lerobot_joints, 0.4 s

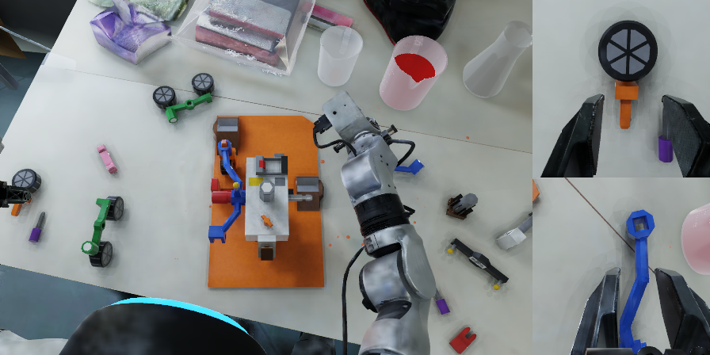R joints -63 -25 37 40 5 48 18, 467 -162 38, 71 -2 -70, 50 -69 53, 22. L joints -33 82 -26 35 -49 61 -42, 239 419 44, 28 0 -96, 4 -100 1, 39. Camera 83 -44 682, 37 6 -93, 16 -99 0
{"right_j1.pos": -63.2, "right_j2.pos": -25.0, "right_j3.pos": 36.5, "right_j4.pos": 40.0, "right_j5.pos": 5.4, "right_j6.pos": 48.4, "right_j7.pos": 18.0, "right_grip.pos": 27, "left_j1.pos": -32.6, "left_j2.pos": 82.5, "left_j3.pos": -25.9, "left_j4.pos": 34.7, "left_j5.pos": -48.5, "left_j6.pos": 60.5, "left_j7.pos": -42.0, "left_grip.pos": 48}

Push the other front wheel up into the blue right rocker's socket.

{"right_j1.pos": -67.5, "right_j2.pos": -20.8, "right_j3.pos": 37.3, "right_j4.pos": 57.9, "right_j5.pos": 3.7, "right_j6.pos": 36.4, "right_j7.pos": 18.4, "right_grip.pos": 29, "left_j1.pos": -36.0, "left_j2.pos": 78.3, "left_j3.pos": -29.3, "left_j4.pos": 40.5, "left_j5.pos": -44.1, "left_j6.pos": 57.8, "left_j7.pos": -43.7, "left_grip.pos": 49}
